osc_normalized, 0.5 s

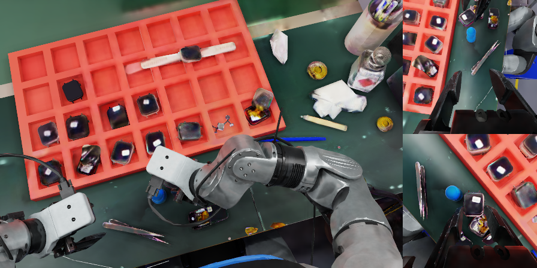R 224 24 43, 29 35 -89, 77 -63 0, 36. L 188 182 85, 9 -57 -82, -98 -18 2, 48. Camera 102 14 716, 29 -8 -96, -26 -97 0

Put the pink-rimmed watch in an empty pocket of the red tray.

[0.028, -0.018, 0.014, 0.005, -0.002, -0.033, 0.37, -0.007, -0.026, -0.006, -0.001, 0.004, -0.002, -0.16]
